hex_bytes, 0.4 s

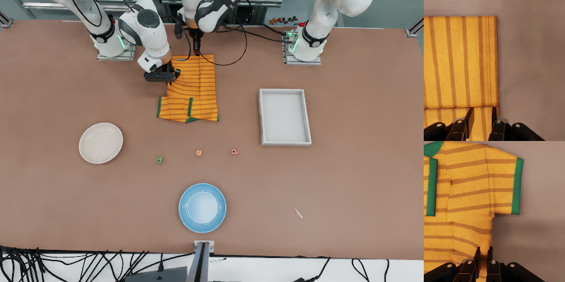R -200 848 584, 0 100 1, -100 0 1, 12. L -67 874 792, -1 100 -2, 3 2 100, 28. Camera 930, 1 95 32, 100 -1 0

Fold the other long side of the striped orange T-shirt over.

80D67074C6FF7F0801FF72F56256E77F380686CB25
